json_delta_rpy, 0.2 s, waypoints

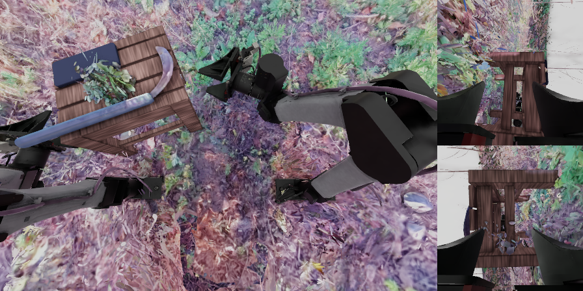R 342 47 136, 43 90 -9, -4 -8 -100, 86. L 204 485 129, 99 -6 -11, 11 -3 99, 86. Camera 58 0 547, 18 1 -98, 1 -100 -1

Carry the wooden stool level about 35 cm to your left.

{"done": true}
